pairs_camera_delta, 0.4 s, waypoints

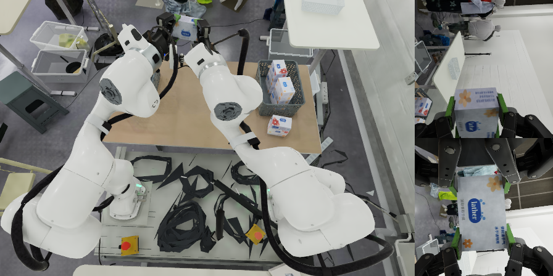R -33 -351 714, -25 -83 49, 10 -53 -84, 55. L -99 -366 716, 41 -75 52, 10 -53 -84, 55. Camera 1069, 0 -42 -91

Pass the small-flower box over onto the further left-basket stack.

R: position x=+8 y=+7 z=-3 rotation rx=+0.0 ry=+0.0 rz=-0.1 grip=+27 | L: position x=-11 y=-2 z=+0 rotation rx=+0.2 ry=+0.0 rz=-0.2 grip=-40
